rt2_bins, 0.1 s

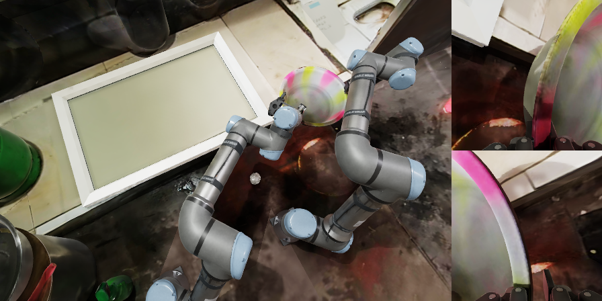R 400 -781 283, 12 34 -93, -32 -88 -36, 19. L 397 -509 284, 21 -53 -82, 31 -76 57, 16. Camera 73 1 1263, 31 -15 -94, -44 -90 0

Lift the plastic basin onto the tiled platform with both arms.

0 133 128 127 128 128 128 255 133 128 127 128 128 128 254
